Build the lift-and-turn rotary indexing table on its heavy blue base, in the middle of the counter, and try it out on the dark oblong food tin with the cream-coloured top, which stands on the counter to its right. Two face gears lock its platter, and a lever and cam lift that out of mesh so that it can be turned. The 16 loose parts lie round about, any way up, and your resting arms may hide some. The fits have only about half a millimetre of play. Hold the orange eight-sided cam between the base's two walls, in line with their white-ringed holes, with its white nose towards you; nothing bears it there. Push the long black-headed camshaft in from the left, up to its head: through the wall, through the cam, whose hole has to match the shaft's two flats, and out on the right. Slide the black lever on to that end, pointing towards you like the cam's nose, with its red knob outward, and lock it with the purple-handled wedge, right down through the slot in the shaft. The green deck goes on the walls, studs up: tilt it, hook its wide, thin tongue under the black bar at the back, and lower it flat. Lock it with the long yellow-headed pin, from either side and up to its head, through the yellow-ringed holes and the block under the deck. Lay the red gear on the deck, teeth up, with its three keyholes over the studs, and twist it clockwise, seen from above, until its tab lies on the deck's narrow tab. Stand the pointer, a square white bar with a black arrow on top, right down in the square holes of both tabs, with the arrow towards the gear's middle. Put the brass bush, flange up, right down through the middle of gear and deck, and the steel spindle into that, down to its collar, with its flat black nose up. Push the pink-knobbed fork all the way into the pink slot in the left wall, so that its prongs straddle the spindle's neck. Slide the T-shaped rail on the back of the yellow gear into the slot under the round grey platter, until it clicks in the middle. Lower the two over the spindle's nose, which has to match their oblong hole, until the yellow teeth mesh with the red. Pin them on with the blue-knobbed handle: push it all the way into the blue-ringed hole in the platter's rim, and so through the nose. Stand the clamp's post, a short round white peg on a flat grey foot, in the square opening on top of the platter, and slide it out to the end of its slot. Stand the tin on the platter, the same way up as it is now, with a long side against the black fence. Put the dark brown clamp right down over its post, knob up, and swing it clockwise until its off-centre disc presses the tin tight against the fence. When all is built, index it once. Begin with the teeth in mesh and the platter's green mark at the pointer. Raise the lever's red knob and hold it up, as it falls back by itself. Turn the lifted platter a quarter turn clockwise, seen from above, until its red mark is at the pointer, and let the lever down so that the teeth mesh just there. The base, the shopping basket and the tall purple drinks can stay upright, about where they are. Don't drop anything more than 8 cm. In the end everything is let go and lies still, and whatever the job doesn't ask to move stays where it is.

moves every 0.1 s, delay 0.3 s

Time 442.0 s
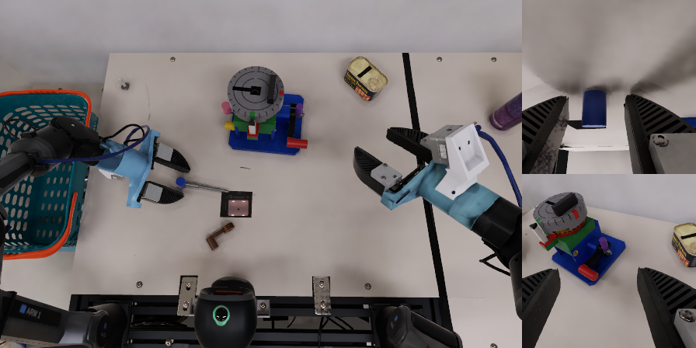C573 R548623306446543572584519552069 L455669295564576489518500598041

L500500501501500500481
L500500501501500501481
hold
hold
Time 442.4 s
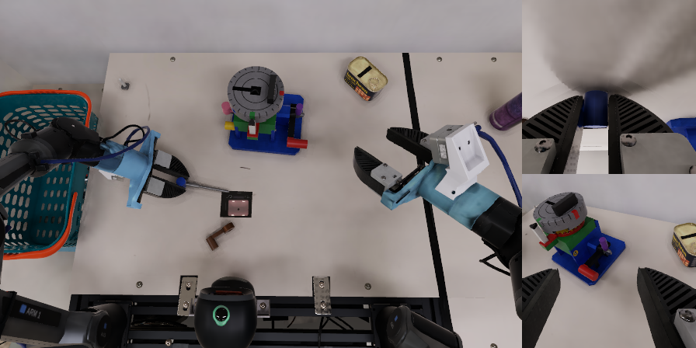C573 R548623306446543572584519552069 L455669295564576488518500598020

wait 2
L500488503500496500490
L500476505501492500490
L501470508501486499490
L502470510501482498490
L505473509499480496490
L507474509499479495490
L507474509499478494490
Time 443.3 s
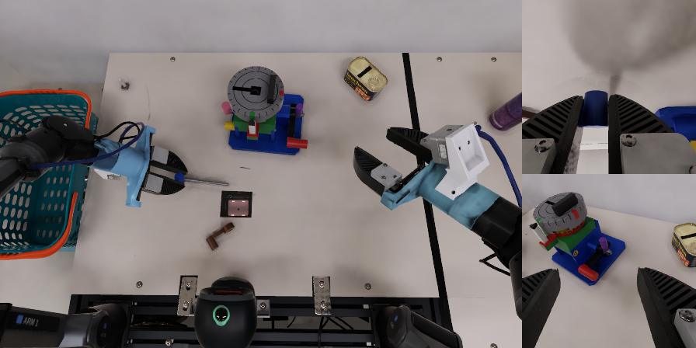C573 R548623306446543572584519552069 L455663297564577495509498600020

L506474509499477494490
L506473510500477495490
L507472511500477495490
L507472512501477495490
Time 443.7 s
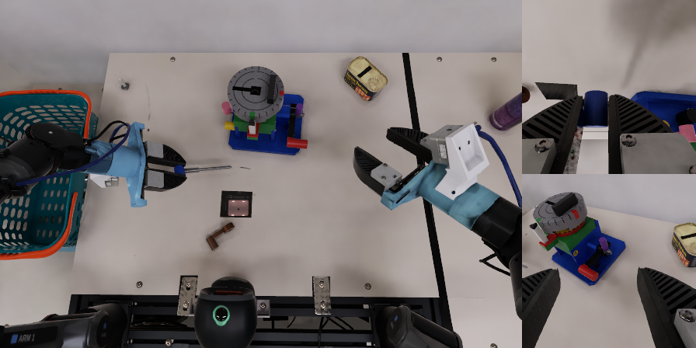C573 R548623306446543572584519552069 L458656299566574510486499599020

L506471513501477495490
L506472513502477495490
L506473513502478496490
L506479511501483496490
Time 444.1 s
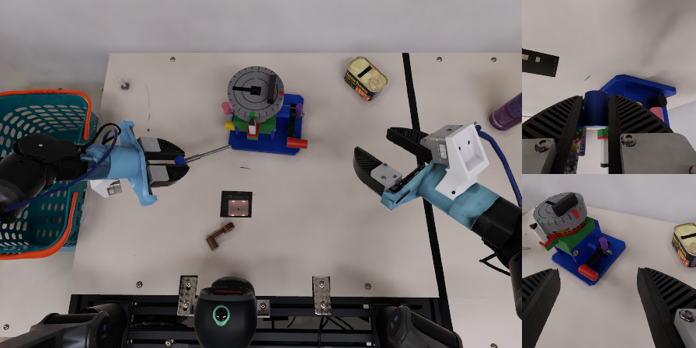C573 R548623306446543572584519552069 L460648302564572526462500593020

L506485510501489497490
L504490508501493498490
L505491508501495499490
L504490508502496499490
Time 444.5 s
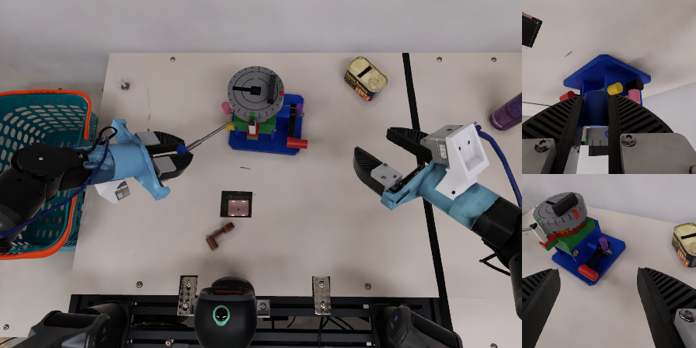C573 R548623306446543572584519552069 L463641305560569540443501582020

L502491507502497500490
L500491507
L499491506
L499491506
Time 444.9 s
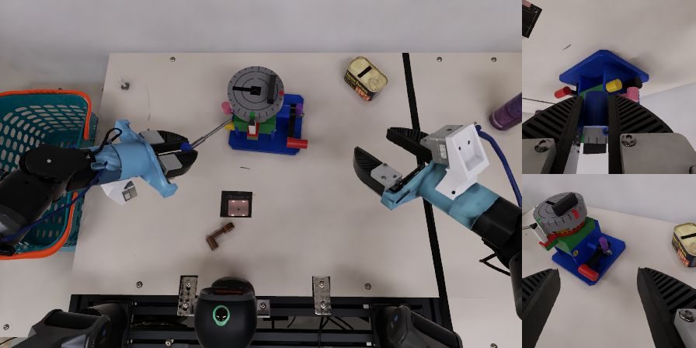C573 R548623306446543572584519552069 L465641306559569542440502580020

L499491506503500500490
L499490506503500500490
L499492505
L499495503
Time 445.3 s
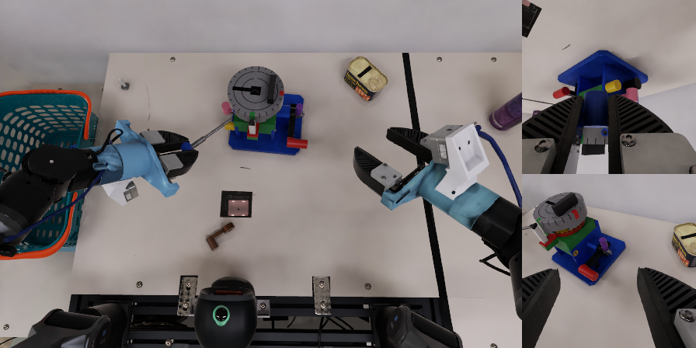C573 R548623306446543572584519552069 L465641306558569543438503579020

L499498501
hold
hold
L502501501
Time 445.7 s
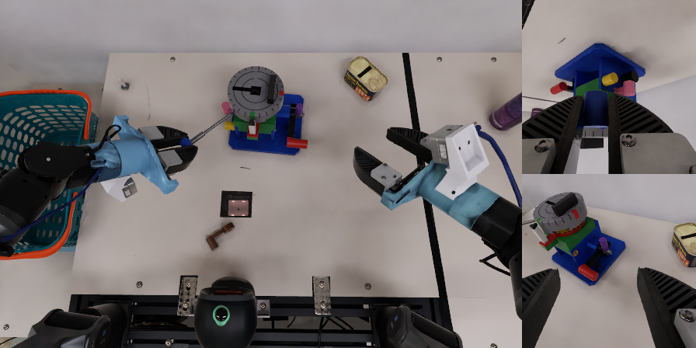C573 R548623306446543572584519552069 L465639307558568545439500579020

L505503503500501499490
L505503504
L504501503
L502500502
L504501503
L505503503
L505504502
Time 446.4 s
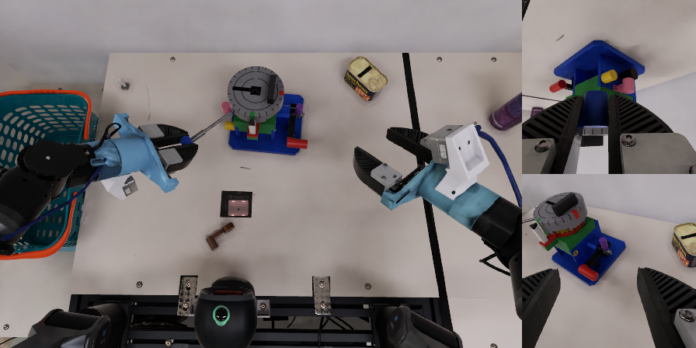C573 R548623306446543572584519552069 L466638308558568545439500579020

L504505501
L503505500
L503506501
L503506500
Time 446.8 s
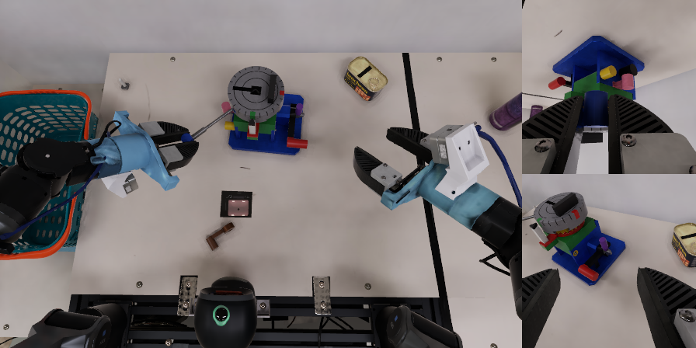C573 R548623306446543572584519552069 L466637309558567546439500579020

L503505500
L503504501
L502503501
hold
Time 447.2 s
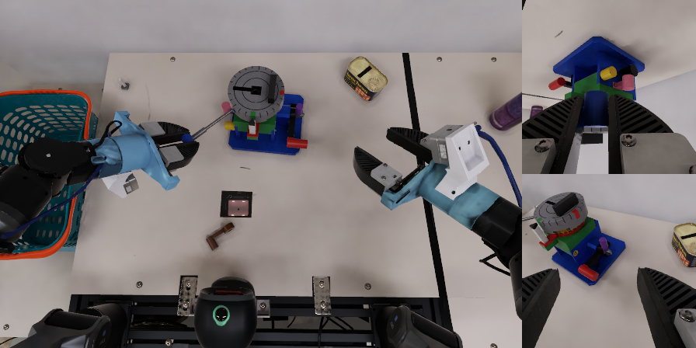C573 R548623306446543572584519552069 L466637309558567545439500579020

hold
hold
hold
L502499502
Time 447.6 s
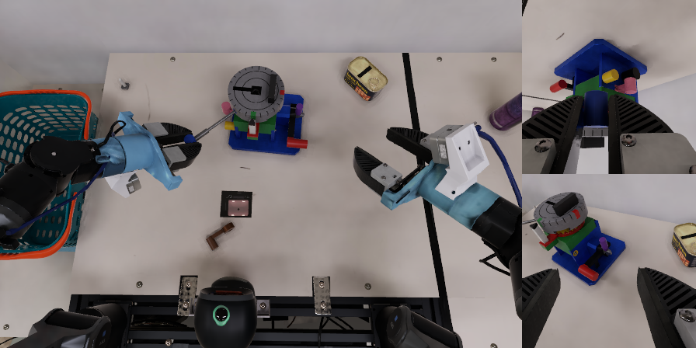C573 R548623306446543572584519552069 L467639309558568544439500580020

L504499504
L505499504
L505500504
L506499505
L506499505
L506499505
L506499505501499501490
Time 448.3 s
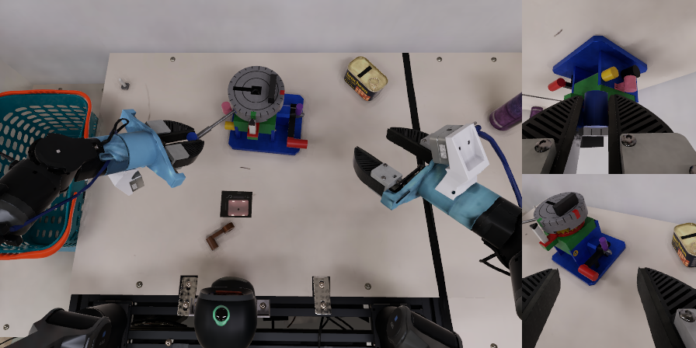C573 R548623306446543572584519552069 L468638310559568544439501579020

L505499504
L505499505
L505499506
L504499505
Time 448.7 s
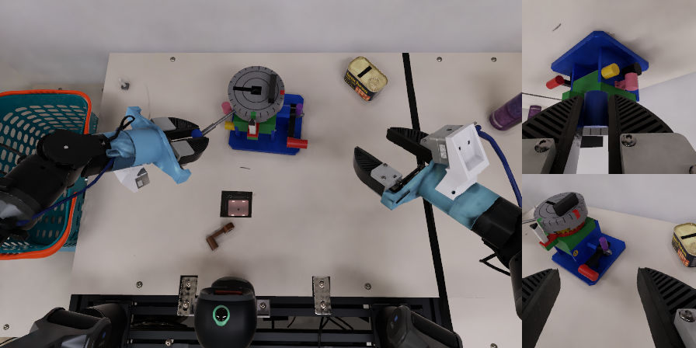C573 R548623306446543572584519552069 L471638312558568545438501579020

L504499505
L505499506
L505499505
L505499505
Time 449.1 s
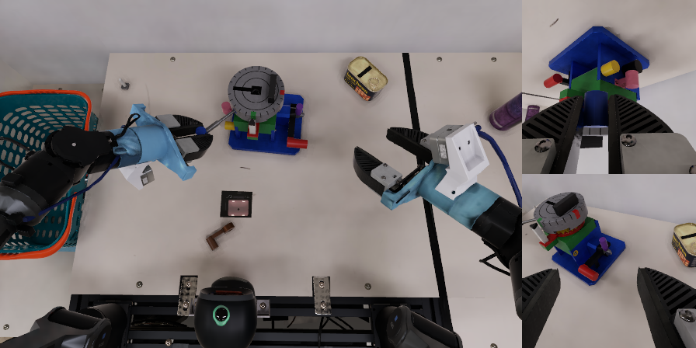C573 R548623306446543572584519552069 L472638313558568545438501579020

L505499506
L504499505
L503499504
L502499504
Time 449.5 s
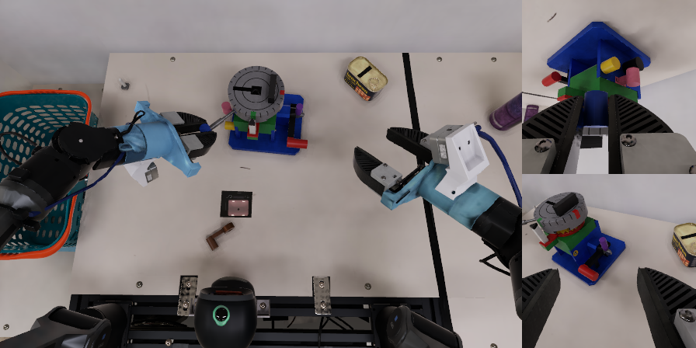C573 R548623306446543572584519552069 L474638315558568545438501579020

L503499504
L503499504
L502499504
L502499503
